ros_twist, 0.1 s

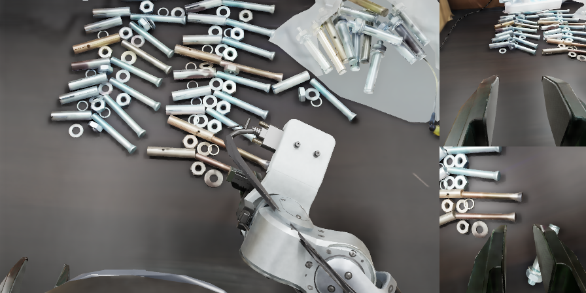R 276 -48 46, 51 7 -86, -29 -92 -25, 21. L 157 155 104, 95 -9 -29, -10 -99 -2, 35. Camera 85 -19 759, 31 3 -95, 9 -100 0

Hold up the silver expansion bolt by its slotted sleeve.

right_twist: {linear: {x: 0.019, y: 0.020, z: 0.005}, angular: {x: -0.06, y: 0.08, z: 0.72}}
right_gripper: {position: 0.021}
left_twist: {linear: {x: 0.000, y: 0.000, z: 0.000}, angular: {x: 0.00, y: 0.00, z: 0.00}}
left_gripper: {position: 0.034}
